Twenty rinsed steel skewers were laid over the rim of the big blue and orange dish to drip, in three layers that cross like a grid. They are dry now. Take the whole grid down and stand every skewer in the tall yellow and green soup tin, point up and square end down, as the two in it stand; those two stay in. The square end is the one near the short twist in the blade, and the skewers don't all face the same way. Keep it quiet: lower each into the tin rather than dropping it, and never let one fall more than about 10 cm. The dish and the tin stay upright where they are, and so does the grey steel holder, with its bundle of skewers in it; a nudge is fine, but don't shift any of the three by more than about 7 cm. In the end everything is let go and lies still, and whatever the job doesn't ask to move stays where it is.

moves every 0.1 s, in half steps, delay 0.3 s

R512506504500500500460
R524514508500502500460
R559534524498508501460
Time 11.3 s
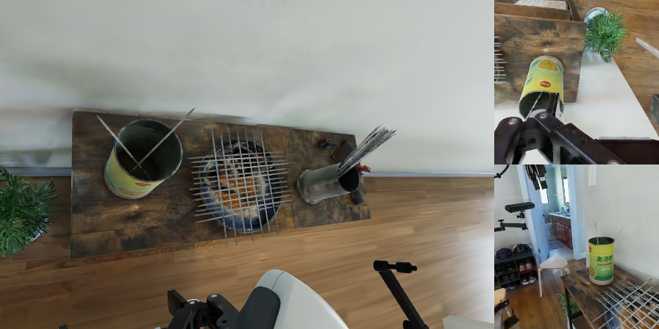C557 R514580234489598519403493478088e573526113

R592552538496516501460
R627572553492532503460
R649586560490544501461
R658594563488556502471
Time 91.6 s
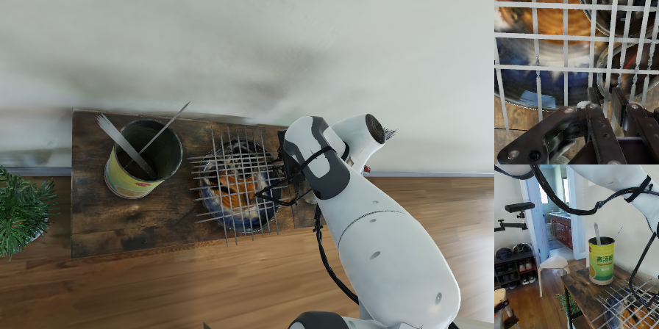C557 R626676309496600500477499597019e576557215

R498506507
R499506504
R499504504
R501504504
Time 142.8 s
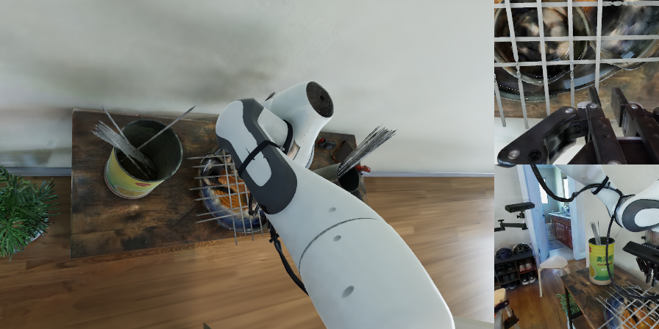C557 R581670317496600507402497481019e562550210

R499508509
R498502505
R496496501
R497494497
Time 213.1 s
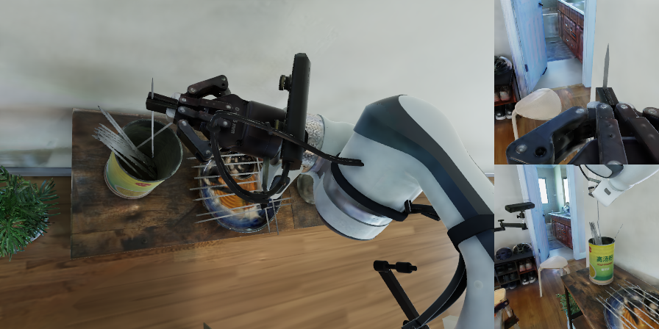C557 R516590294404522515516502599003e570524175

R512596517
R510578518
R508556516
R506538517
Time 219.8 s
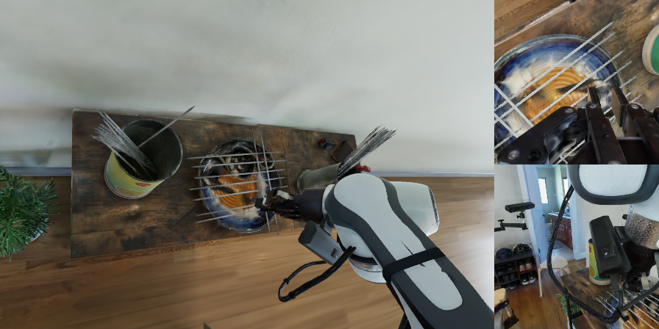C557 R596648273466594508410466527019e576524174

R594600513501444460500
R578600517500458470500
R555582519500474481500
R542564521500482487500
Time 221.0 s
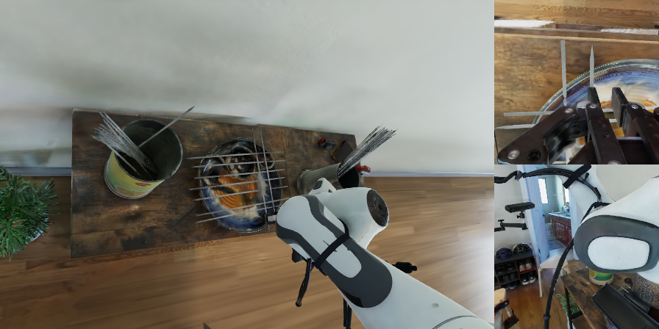C557 R618674269497600502402498483019e580532189

R514508529502492495500
R514508529502492495500
R513508525502494495500
R509508518
R503506509
R499502504
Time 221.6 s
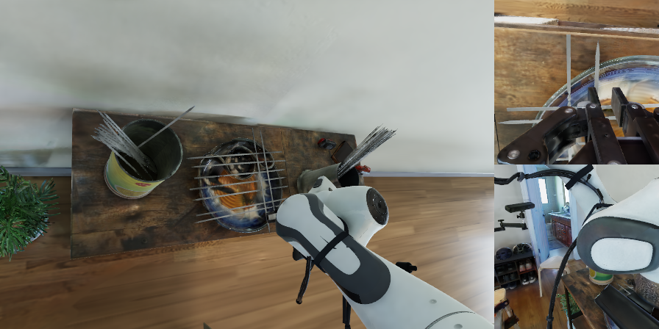C557 R619675271498600503402499481019e580533190

hold
R497496499
R499496496
R499496496
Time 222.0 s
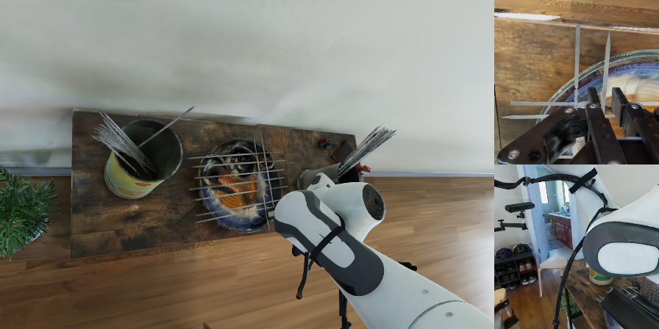C557 R620676273500600503402500479019e580534192

R499496496
R499496496
R499496496
R499496496
R499496496
R499496496
R499496496
R499496496
R498498494
R498498494
R498500494
R499500496
hold
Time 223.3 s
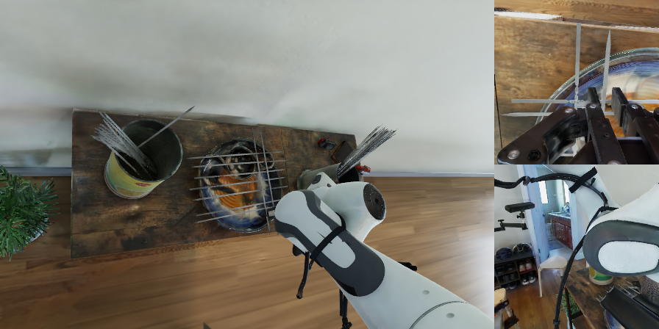C557 R620676273500600504402501479019e580534192

hold
R501506497
R502510495
R501514496
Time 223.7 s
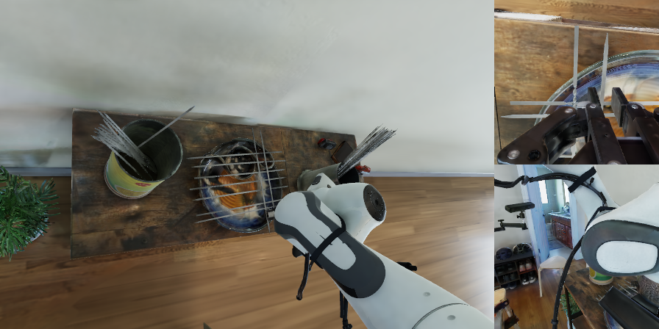C557 R620675273500600503402500479019e580534192

R501518497
R503518501
R501516504
R502514506
R503514508
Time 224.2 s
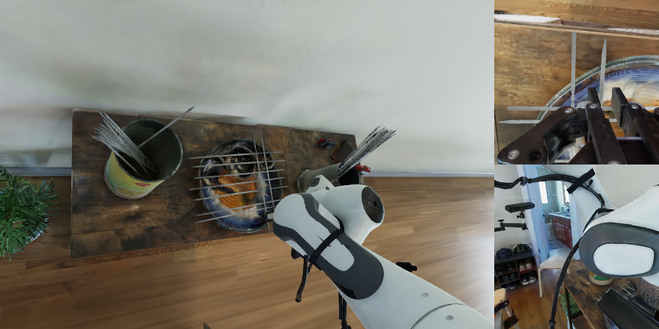C557 R619676271500600503402500479019e580534192

R503512508
R503512508
R503512508
R500512506
R500508506
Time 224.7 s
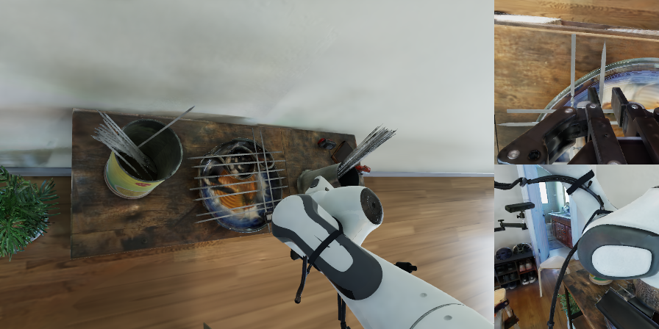C557 R619677271500600503402501479019e580534192

R501504508
R501500508
R501498508
R501498504
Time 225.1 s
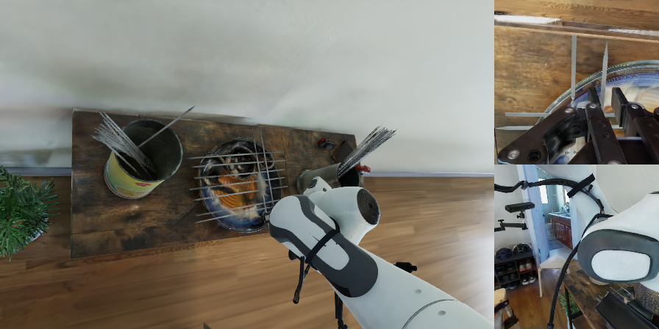C557 R619679271500600503402501479019e580535193

hold
hold
hold
hold
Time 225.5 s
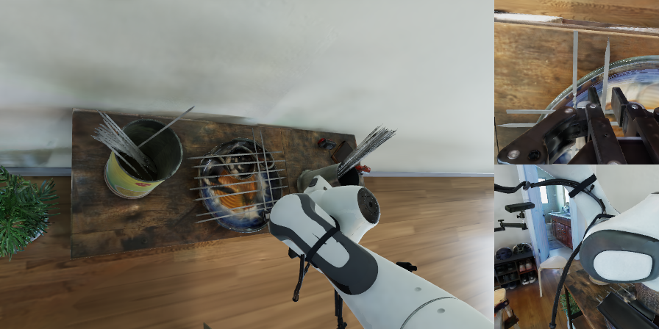C557 R620679272500600504402501480019e581535193

R497500499499498503481
R497498499499498503481
R499498498499500503483
R499498498498500501493
hold
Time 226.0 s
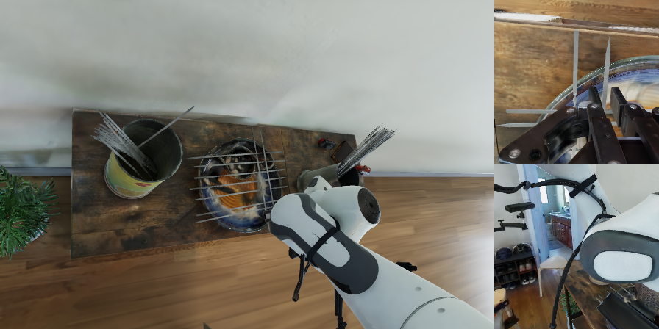C557 R620679272500600504402501479012e581535193

hold
hold
hold
hold
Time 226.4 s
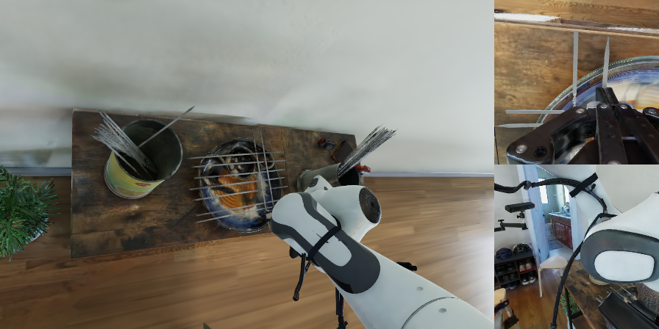C557 R620679272499600503402500479003e581535193

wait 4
R500488500
R499478498
R495444498500502500497
R490414495
R474368492501516510497
R460336489502530518497
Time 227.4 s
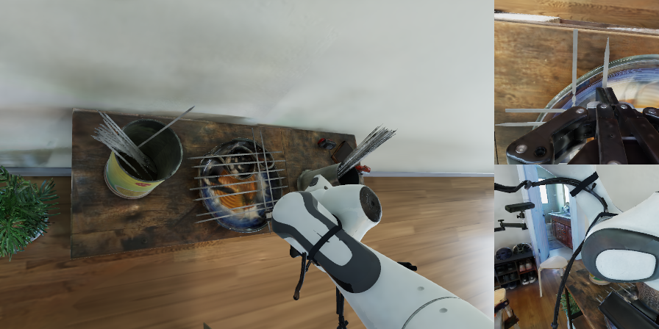C557 R620678272499600503402499479003e581535193

R442316487502548529497
R430308487501560540497
R417312487498568547497
R414318490493570551497
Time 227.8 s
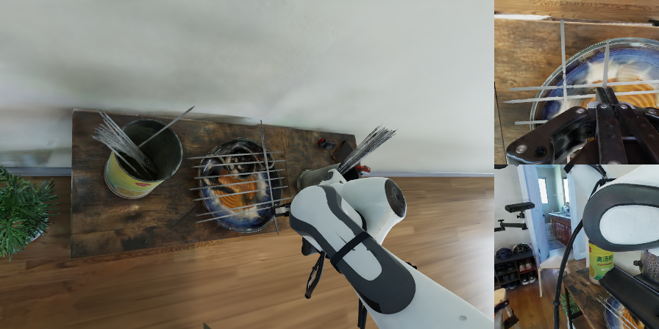C557 R616662273493600503401494486003e579529184

R409328494487570553497
R406334499483570553497
R404338504478570552497
R403342507474568554497
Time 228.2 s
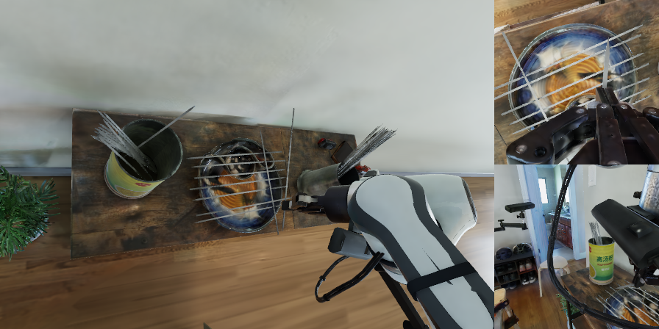C557 R604634272471596506406471516003e576522169

R397344509469566556497
R394348512465564557497
R392352517461560556497
R387356521456556556497
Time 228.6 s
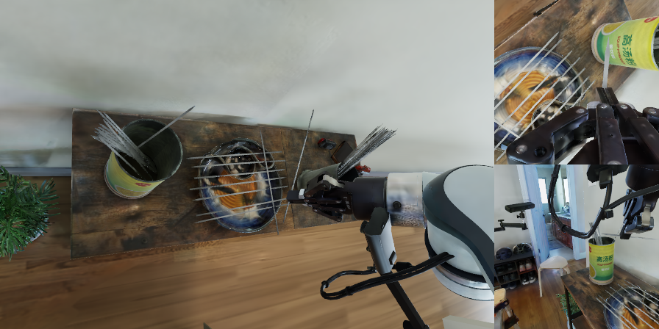C557 R588610273449585510427451548003e575520161

R378362526452552555497
R373368530450550556497
R367376537446546557497
R363382540442542559497
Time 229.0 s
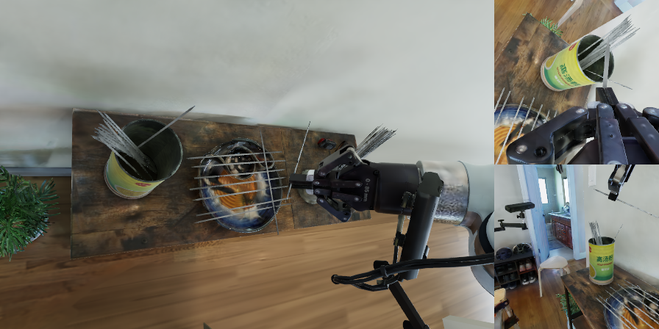C557 R571587275429569513460446574003e574520157

R360392548438538558497
R358402555436534559497
R356422566437528556497
R358440578440524551497
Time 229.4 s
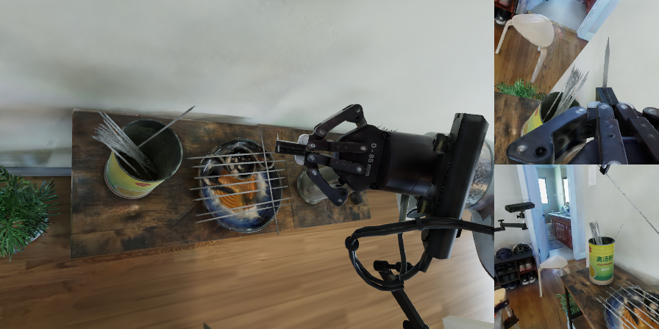C557 R553570280416552514489456589003e573519157

R375468585452518538497
R392488585463514526497
R426500573476512515497
R452504562484510508497
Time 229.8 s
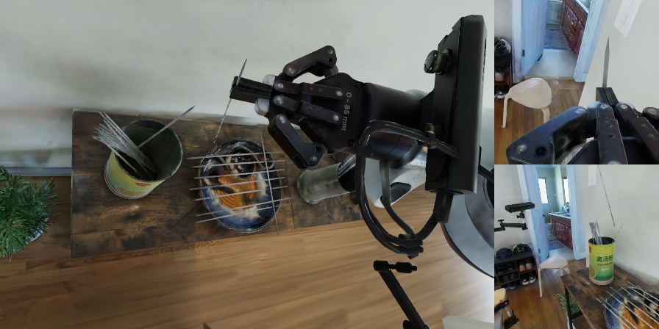C557 R527554287405527514510486598003e571520160

R479502543489508504497
R497500533491508503497
R503500527491508503497
R505502521491508503497
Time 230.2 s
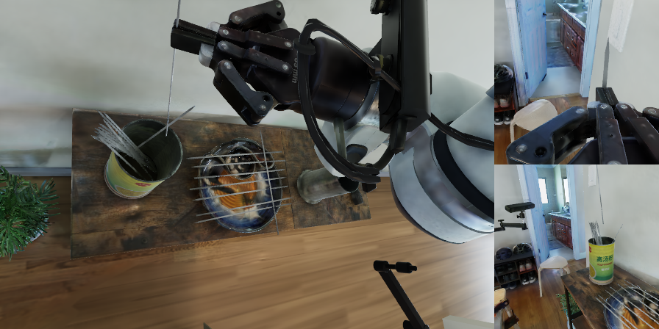C557 R514553294403521513513496599003e569521166

R505504520491508503497
R505504520492508503497
R504504518494508502497
R502504512496506501497
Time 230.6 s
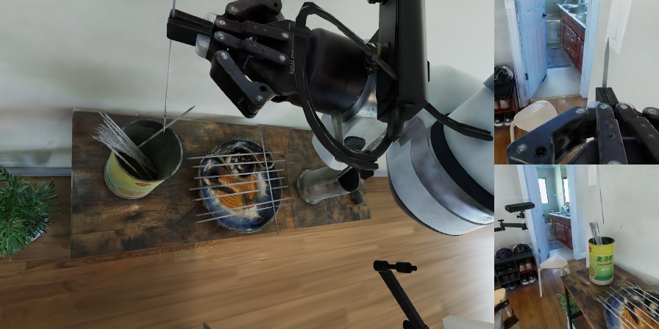C557 R513553296403521513513497599003e569522168

R500502506
hold
hold
hold
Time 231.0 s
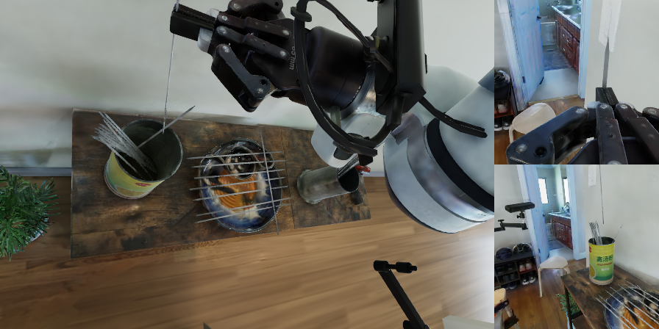C557 R514553298403521516516500599003e569522168

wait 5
R501512497
R503524497
R507562495
R511596494
R515636495
R519658493
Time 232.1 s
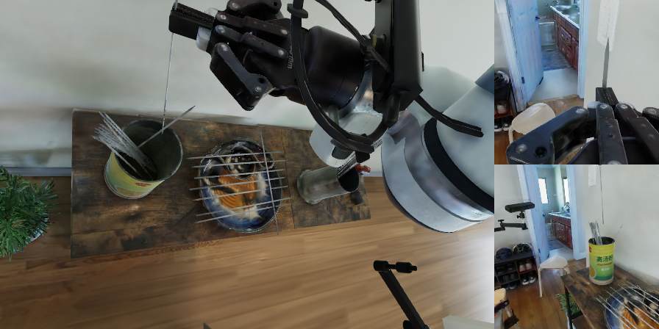C557 R514553298404521516517501599003e569522169

R523670494
R525672493
R527668493
R525662491505498502497
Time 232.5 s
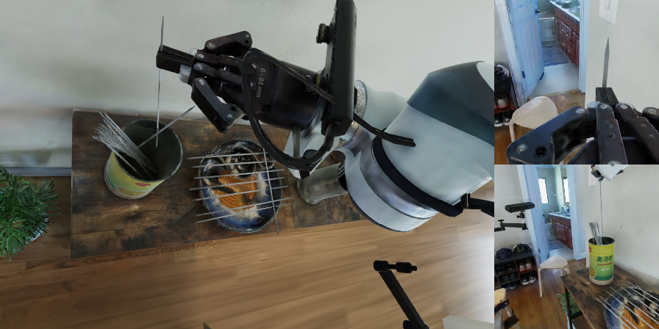C557 R515572298404522516517502599003e569523173

R523646492507498502497
R521632493507498502497
R519606493507498502497
R517588494507500502497
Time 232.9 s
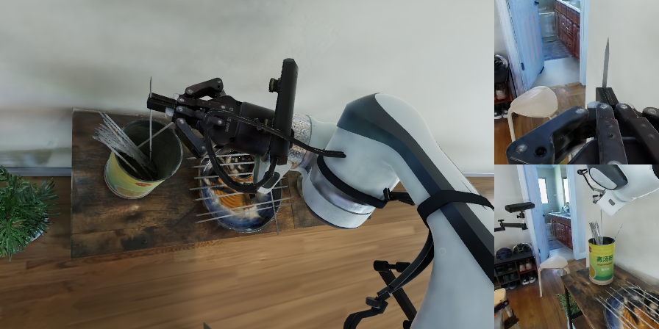C557 R517595298404522516517503599003e570526180

R515560495507500502497
R513540495507500502497
R511520494506498500497
R509506495506498500497
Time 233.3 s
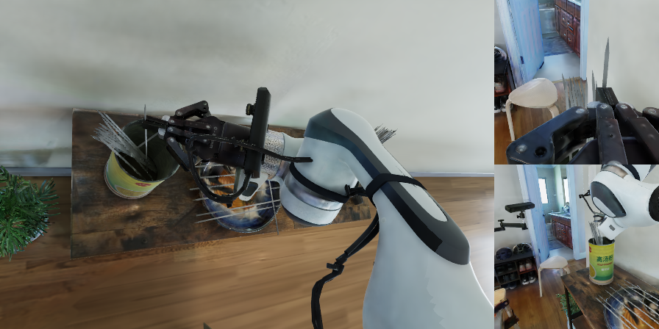C557 R519615297404522516517503599003e571531189

R509500495506498500497
R509500495506498500497
R509500495506498500497
R509500495506498500497
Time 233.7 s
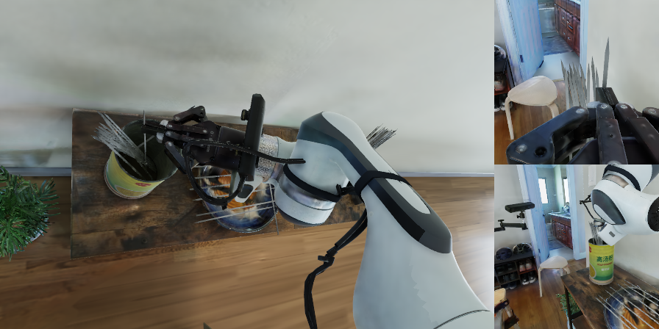C557 R520618297404521516517503599003e571532191

R507500495
R504500494
R502500493
R500500494
R500500494
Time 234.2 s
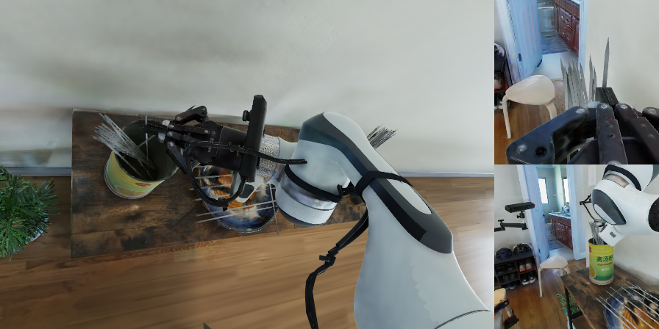C557 R520618298404522516517501599003e571532191

R500500494
R501500496
R501502496
hold
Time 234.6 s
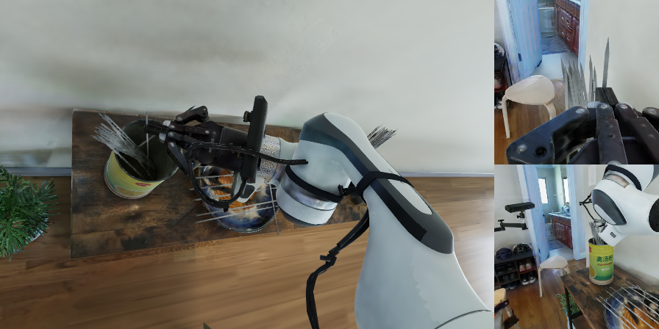C557 R521618297404521516516500599003e571532191

hold
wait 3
R500500500500500500516
R500500500500500500516
R500500500500500500515
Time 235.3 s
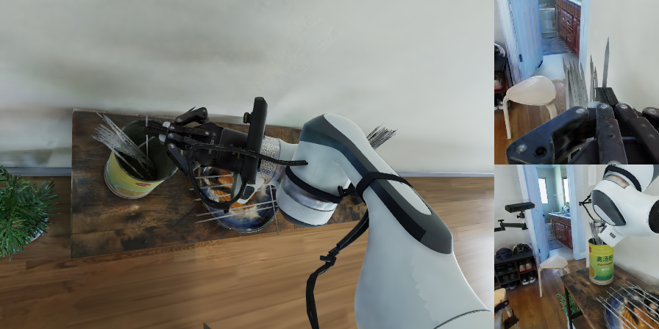C557 R521618297403521516516500599003e571532191

R500500500500500500506
hold
hold
hold
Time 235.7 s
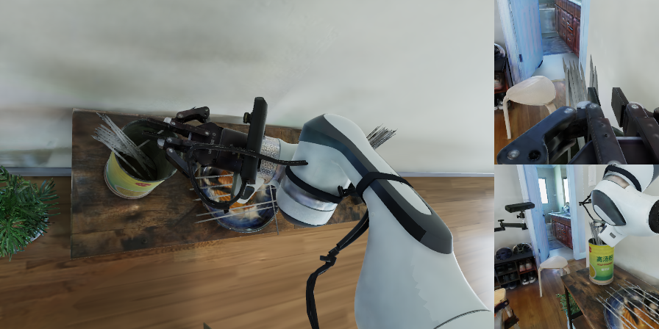C557 R521618297403521516516500599019e571532191

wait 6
R514498497
R528496496
R570502499506498494500
R603506504512498487500
R624514514530492470500
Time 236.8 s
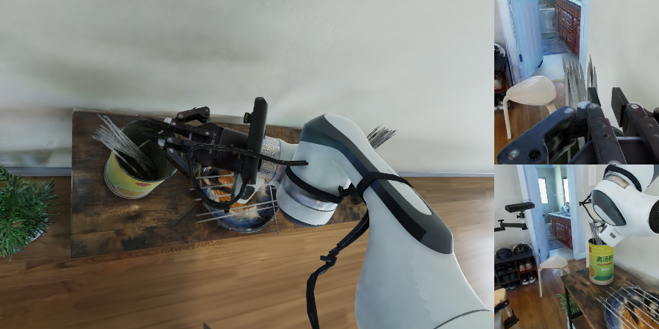C557 R521618297403521516516500599019e572532191

R625518524544486457500
R614524529553478447500
R606530537558474441500
R600538543557468439500
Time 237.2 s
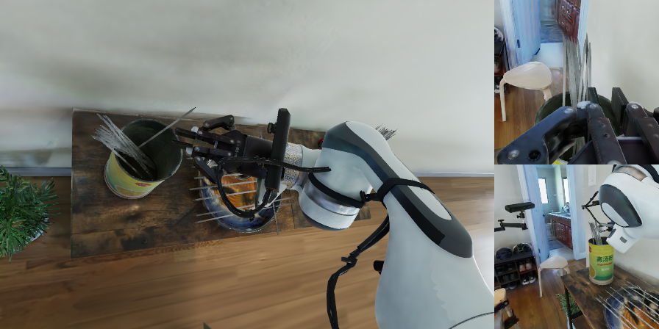C557 R536621296405528516514490599019e575532190

R600542547556466438500
R601548551553462439500
R602554555551458440500
R603560557548454438500
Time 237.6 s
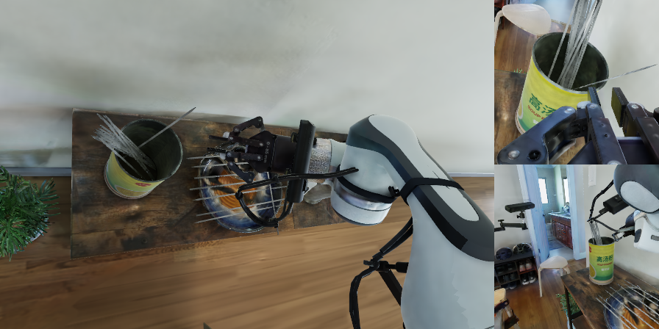C557 R554625298414549514493462592019e576532190

R602564561546450439500
R600564562543446440500
R599564565540444439500
R597566565536440440500
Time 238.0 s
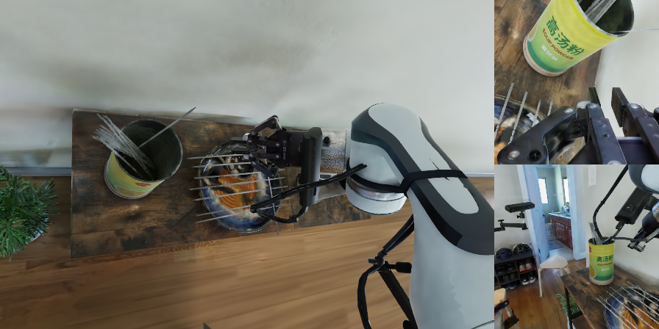C557 R567631301427567512466448578019e577533192

R596566568532438440500
R594568567528434441500
R592570569524432441500
R590572570520430442500
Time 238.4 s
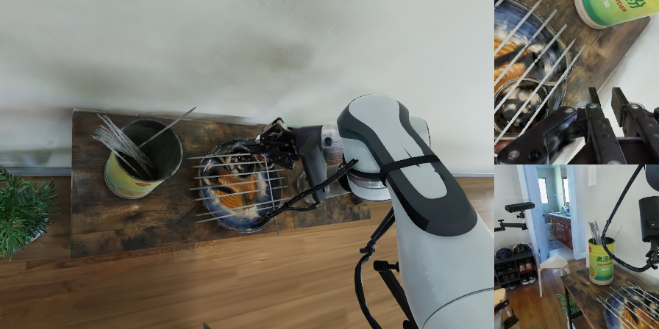C557 R585641307449586509428452550019e578538197

R589574570516430443500
R587580571513430447500
R587584571509432448500
R575588567505448460500
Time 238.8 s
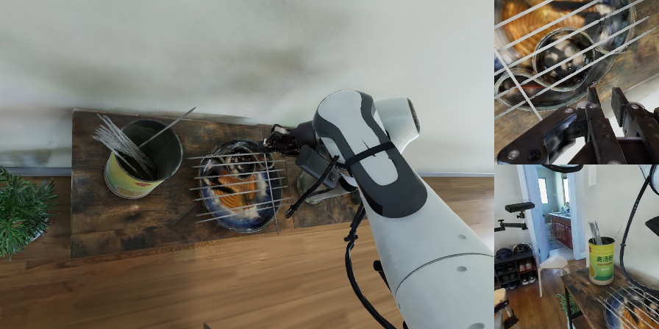C557 R598650311470595505407469521019e577543203

R563588563505462471500
R541572556505478483500
R526554548507486489500
R513534542506492494500
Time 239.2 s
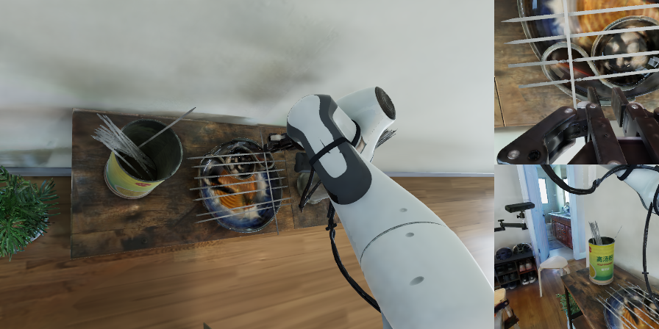C557 R612664316493600501401494487019e577552211

R505518538507494495500
R502508535507496495500
R499506532507496495500
R498504530507498495500
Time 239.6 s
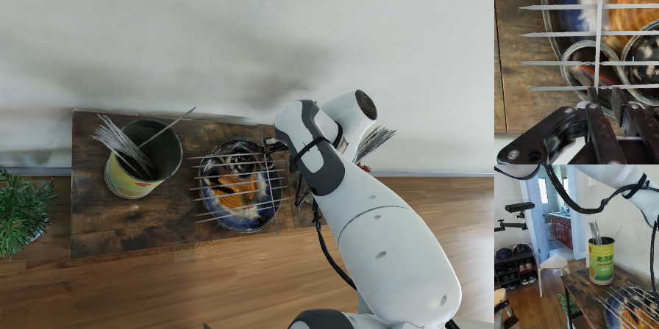C557 R616673319498600500402498480019e578560216

R497502529508498497500
R497502529508498497500
R497500529508498497500
R497500529508498497500
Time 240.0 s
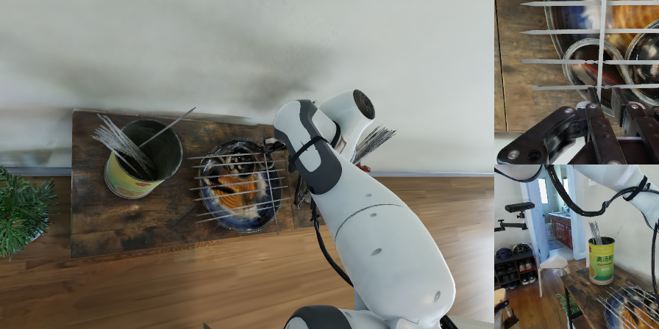C557 R616674319498600500402498480019e578561216

R497500527508498497500
R495502523506498498500
R493502517
R493502511
R496500506
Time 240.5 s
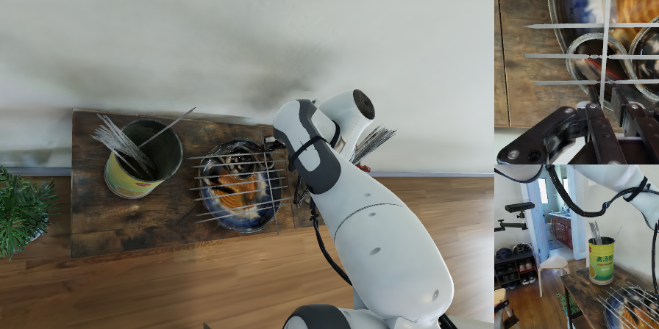C557 R617674321499600502402499480019e578561217

hold
hold
hold
hold
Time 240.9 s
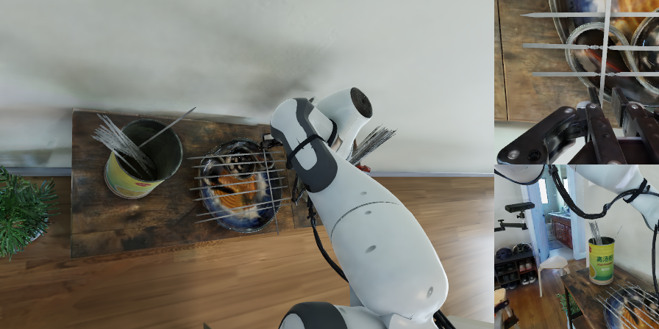C557 R616674323499600504402500479019e578562217

R502506495
R504512492
R504518492
R504520492
R502518493
R502514493
R500508494
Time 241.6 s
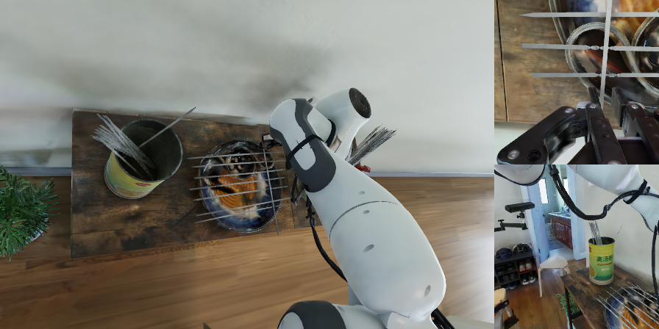C557 R616675323499600503402500479019e578563217

R500504494
R501502496
R500502494
R500502494
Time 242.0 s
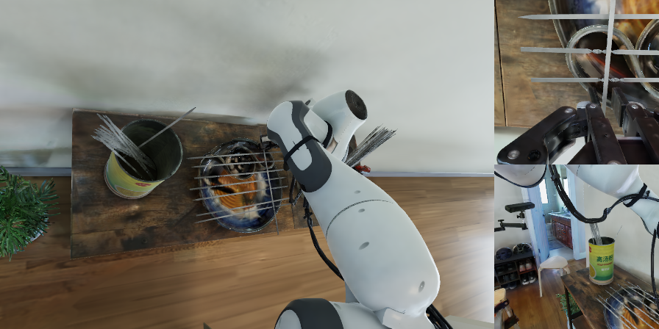C557 R617677323500600503402500479019e578564218

R498502494
R498500494
R497498497
R497496499
R497496499
